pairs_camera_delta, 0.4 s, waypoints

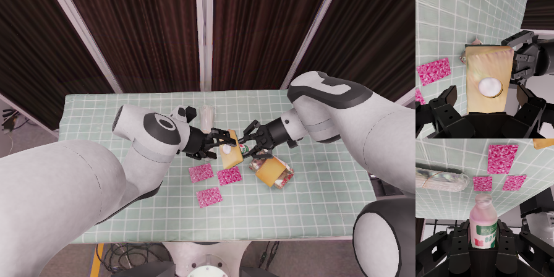R 113 34 779, -81 43 40, 27 88 -39, 34. L 50 36 732, 79 25 57, 61 -46 -64, 85. Camera 886, 0 -40 -92

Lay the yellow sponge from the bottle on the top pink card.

R: position x=-1 y=+0 z=+1 rotation rx=+0.0 ry=+0.0 rz=+0.0 grip=-34 | L: position x=+17 y=+0 z=+15 rotation rx=+0.1 ry=+0.0 rz=-0.2
